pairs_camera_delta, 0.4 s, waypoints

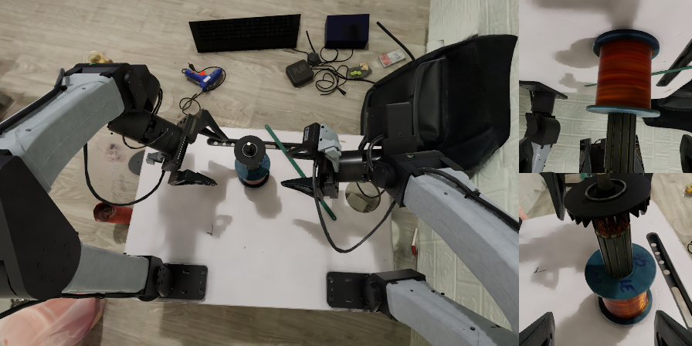R 61 -9 510, -90 3 43, 17 -89 42, 63. L -89 -27 528, 77 36 53, 18 -92 35, 98. Camera 871, -2 -27 -96

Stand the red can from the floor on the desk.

R: position x=+34 y=-22 z=-47 rotation rx=+9.4 ry=-3.5 rz=-1.7 grip=+1 | L: position x=-134 y=+9 z=+3 rotation rx=+13.6 ry=-13.9 rz=+14.3 grip=-1
